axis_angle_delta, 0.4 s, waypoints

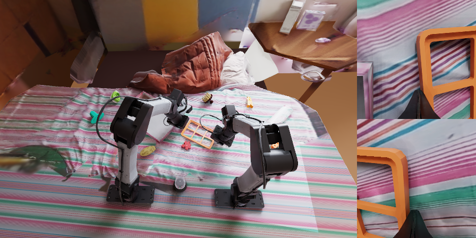R 265 -154 13, 12 25 -96, -43 -86 -28, 0. L 349 11 14, 8 -38 -92, -51 -81 29, 0. Camera -160 4 842, 56 4 -83, 4 -100 -2

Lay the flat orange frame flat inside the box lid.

right position: 1.3 1.5 0.8; rotation: 0.10 -0.55 -0.83 1.2
left position: -0.7 -1.8 0.6; rotation: -0.76 -0.59 -0.27 0.8
